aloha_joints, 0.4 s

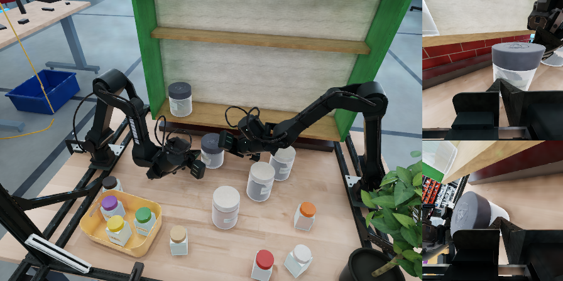R joints -5 113 56 16 18 65, 99 12 64, 38 69 -61, 33 -72 -61, 0. L joints -14 117 29 52 -66 -32, 74 116 55, 80 -55 -24, -57 -82 -3, 0. Camera -593 -34 717, 74 11 -66, 16 -99 1
[-0.241, 2.050, 0.499, 0.915, -1.144, -0.567, 0.00, -0.090, 1.967, 0.979, 0.281, 0.316, 1.141, 0.00]

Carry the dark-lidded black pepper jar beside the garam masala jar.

[-0.239, 1.957, 0.499, 0.848, -1.127, -0.563, 0.00, -0.091, 1.919, 1.000, 0.238, 0.290, 1.142, 0.00]
